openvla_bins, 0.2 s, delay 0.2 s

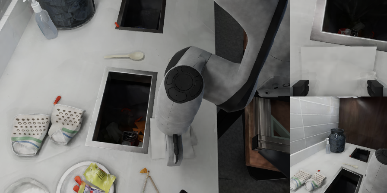R 68 107 656, 0 46 89, -2 -89 46, 76. Camera 667, 0 -47 -88

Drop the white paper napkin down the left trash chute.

129 129 131 128 128 128 254
